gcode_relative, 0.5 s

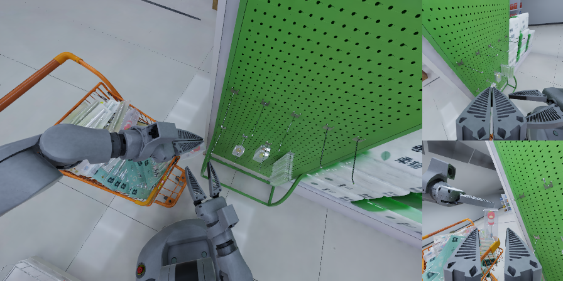R 499 -90 846, 98 20 2, 19 -91 -37, 78. L 569 -98 922, 22 -78 -59, -97 -14 -17, 1. Base. Camera 342 -63 1431, 40 -13 -91, -15 -99 8

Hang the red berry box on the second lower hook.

T1 G91 G1 X29.1 Y8.9 Z0.8 A-1.5 B1.5 C0.0 S69.4
T2 G91 G1 X0.0 Y0.0 Z0.0 A0.0 B0.0 C0.0 S0.0
